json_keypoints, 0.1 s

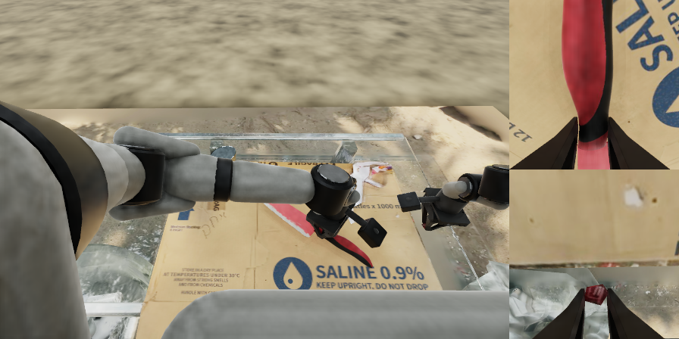R 427 -398 -2, 0 -1 -100, 100 -9 0, 18. L 372 -98 58, 0 0 -100, -77 64 0, 23. Base. Camera 63 58 586, 69 1 -72, 1 -100 -1
{"right": {"points": [427.1, -397.4, 117.9, 408.3, -396.6, -2.1, 446.3, -400.1, -2.0]}, "left": {"points": [372.0, -98.5, 177.8, 355.4, -84.4, 57.8, 388.7, -112.2, 57.7]}, "base": [0.0, 0.0, 0.000]}

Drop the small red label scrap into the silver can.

{"right": {"points": [426.9, -397.1, 119.3, 417.0, -397.1, -0.7, 436.9, -398.9, -0.7]}, "left": {"points": [356.8, -76.4, 178.1, 348.0, -72.4, 58.0, 366.0, -81.1, 58.1]}, "base": [0.0, 0.0, 0.001]}
